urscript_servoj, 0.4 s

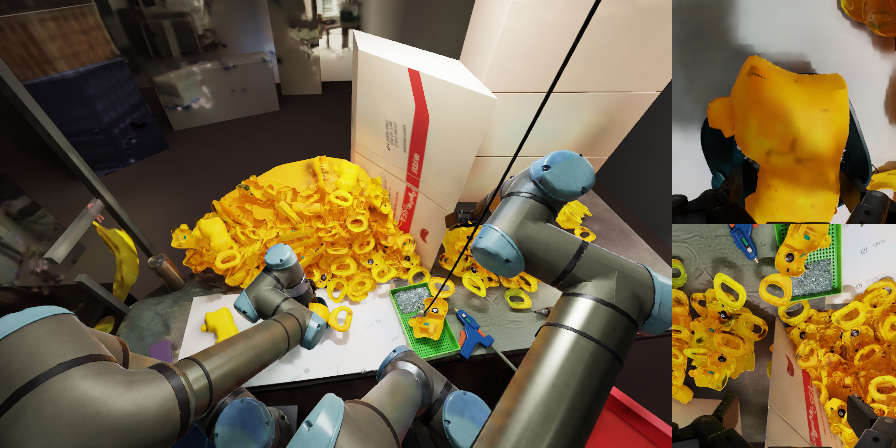R joints 45 -127 110 -96 -71 -40, 376 -301 424, 49 -1 -87, 0 100 -1, 88. L joints 56 -100 142 -137 -100 68, 327 119 70, -3 -19 -98, 98 -21 1, 80. Camera -91 29 943, 69 0 -73, -2 -100 -2
servoj([0.7888, -2.2127, 1.9276, -1.6818, -1.2319, -0.7027]) # right
rq_move(0) # right
servoj([0.9700, -1.7376, 2.4748, -2.3922, -1.7516, 1.1885]) # left
rq_move(22) # left

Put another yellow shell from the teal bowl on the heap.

servoj([0.9704, -1.7873, 2.4399, -2.3123, -1.7527, 1.1891]) # left
rq_move(137) # left
